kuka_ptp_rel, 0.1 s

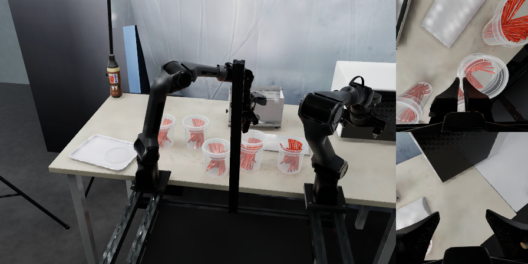R joints -35 55 -34 4 40 -6, 200 -428 193, 49 -30 -81, -52 -85 0, 100. L joints -55 108 -86 -3 68 2, 220 -23 143, 4 -8 -100, -82 -57 1, 8. Camera -966 -34 836, 85 14 -52, 16 -99 0

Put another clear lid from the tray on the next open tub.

L: PTP_REL {A1 0.14, A2 0.16, A3 0.19, A4 -0.02, A5 -0.33, A6 0.15}
L: GRIP(0.0)
